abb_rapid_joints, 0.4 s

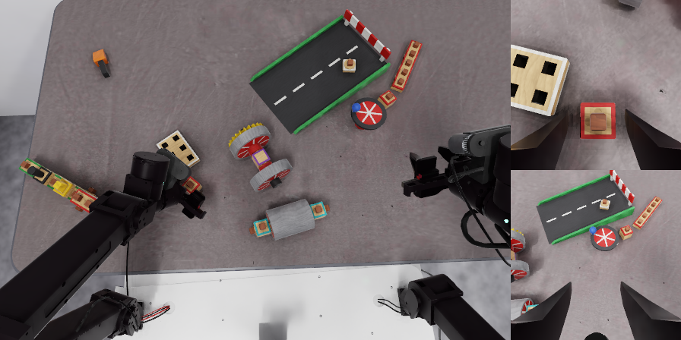R joints 10 51 66 -60 0 0, 244 -260 260, 68 12 -73, 17 -99 -1, 49. L joints -20 78 34 -16 10 19, 273 174 27, 38 -34 -86, -65 -76 1, 56. Camera 76 32 765, 30 -1 -95, -5 -100 0
T_ROB_R: MoveAbsJ [10.3,51.4,65.7,-59.9,-0.1,0.3], vmax, fine, tool0;
T_ROB_R: g_MoveTo 49.1;
T_ROB_L: MoveAbsJ [-19.7,78.5,34.4,-16.3,10.2,18.9], vmax, fine, tool0;
T_ROB_L: g_MoveTo 55.5;

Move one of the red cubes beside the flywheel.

T_ROB_R: g_MoveTo 48.9;
T_ROB_L: MoveAbsJ [-20.0,79.5,33.6,-14.6,9.6,18.8], vmax, fine, tool0;
T_ROB_L: g_MoveTo 15.8;
